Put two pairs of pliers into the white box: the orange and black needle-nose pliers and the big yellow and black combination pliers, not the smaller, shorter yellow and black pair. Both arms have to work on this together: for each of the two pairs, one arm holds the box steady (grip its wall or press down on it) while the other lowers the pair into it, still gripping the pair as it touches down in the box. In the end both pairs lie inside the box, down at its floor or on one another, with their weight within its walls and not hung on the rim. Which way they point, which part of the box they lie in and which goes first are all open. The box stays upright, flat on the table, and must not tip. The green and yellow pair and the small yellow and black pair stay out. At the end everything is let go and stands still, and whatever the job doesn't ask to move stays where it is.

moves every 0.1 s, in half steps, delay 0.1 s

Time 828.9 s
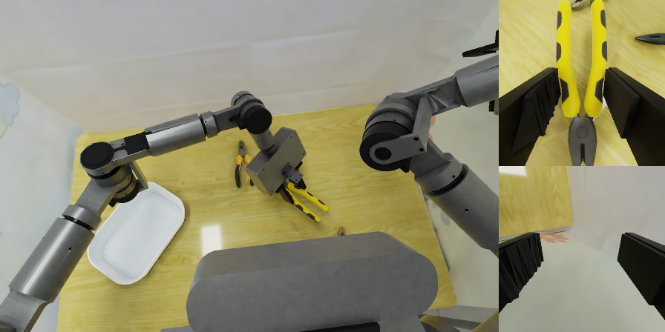C568 R605620345495584554494446584072e554599310 L529691307543583465436500423042e435623300

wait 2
L497500494500504500490e500502500
L481500472498514502490e494508499
L460502445494526501490e482518502
L440498427494538501490e472526501
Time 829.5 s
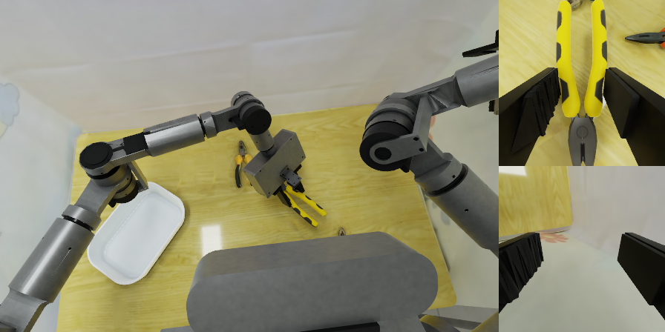C568 R605620345495584554494446584072e554599310 L526690303540583461431499428042e433624300

L417496416494546499490e462534500
L399490414494554497490e454540499
L384484420496560496490e452542494
L373484433499562494490e447546492
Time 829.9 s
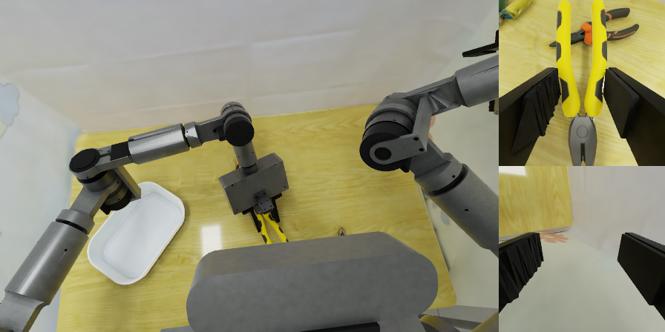C568 R605620345495584554494446584072e554599310 L507689285522581446408497460042e425631300

L361484448501564492490e443548487
L357484467505560491490e439548485
L355486483509558491490e438544481
L360490496513554493490e442540479
